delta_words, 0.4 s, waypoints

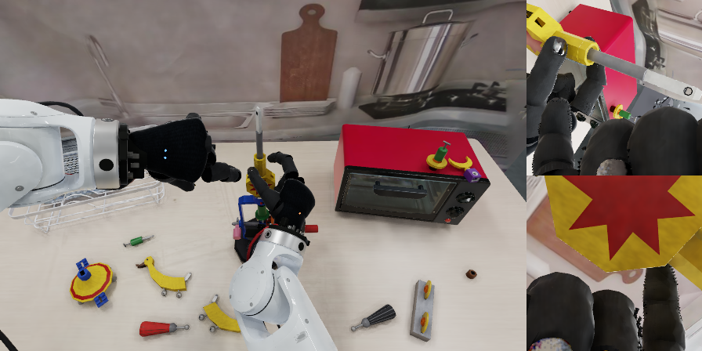R -14 404 410, -66 -27 70, -72 -1 -69, 33, tips -10 -132 194, -2 -178 190, -4 -127 90, 6 -125 86, 10 -127 69. L -101 332 332, 1 85 53, 96 -16 24, 49, tips -40 128 191, -31 185 187, -11 134 94, -1 132 80, 10 126 67. Camera 697, -2 72 69, 100 3 0

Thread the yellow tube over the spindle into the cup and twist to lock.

R right 3 up 1 away 2 tipaway 0 open 4t499501500i499499500m500500500r500500500 L right 0 tipaway 0 open 1t501500500i500500500r500500500
